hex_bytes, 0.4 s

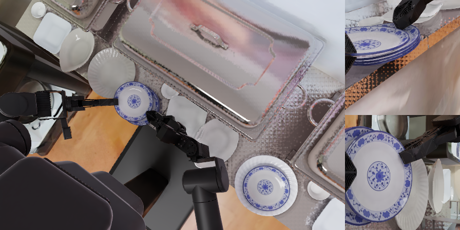R -237 824 57, -76 42 50, 55 0 84, 0. L -377 815 100, 85 52 9, -53 85 7, 3. Camera 862, -18 98 6, 98 18 0

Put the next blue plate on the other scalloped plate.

800800800800800800FFF7F27997498017FF7FFFFF
